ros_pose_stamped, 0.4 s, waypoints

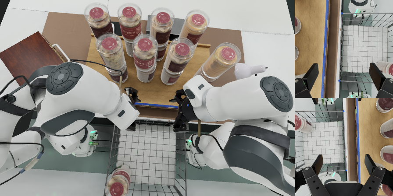R 104 -105 422, 2 39 -92, 100 -4 0, 87. L 96 19 409, 0 -38 -92, -100 -4 1, 88. Camera 2 -1 970, 27 -2 -96, 8 -100 4
right_pose: {position: {x: 0.1043, y: -0.1049, z: 0.4217}, orientation: {x: -0.706, y: -0.679, z: -0.146, w: 0.139}}
right_gripper: {position: 0.0874}
left_pose: {position: {x: 0.0958, y: 0.0193, z: 0.4087}, orientation: {x: 0.709, y: -0.678, z: 0.135, w: 0.139}}
left_gripper: {position: 0.0875}

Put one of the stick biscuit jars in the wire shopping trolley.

right_pose: {position: {x: 0.2570, y: -0.1737, z: 0.4572}, orientation: {x: -0.709, y: -0.691, z: -0.103, w: 0.098}}
right_gripper: {position: 0.0875}
left_pose: {position: {x: 0.2525, y: -0.0363, z: 0.4644}, orientation: {x: 0.690, y: -0.693, z: 0.150, w: 0.143}}
left_gripper: {position: 0.0878}
